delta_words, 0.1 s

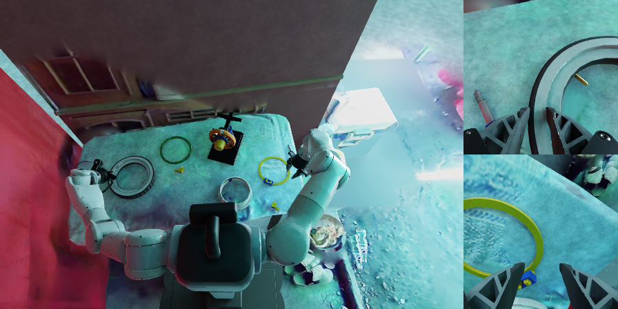R 291 1243 610, -30 94 -16, 48 0 -88, 42. L -618 1276 629, 9 82 57, 99 0 -15, 19. Camera 1320, 0 86 50, 100 0 0

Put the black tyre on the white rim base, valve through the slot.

R right 0 close 1 L right 0 tipaway 0 close 13
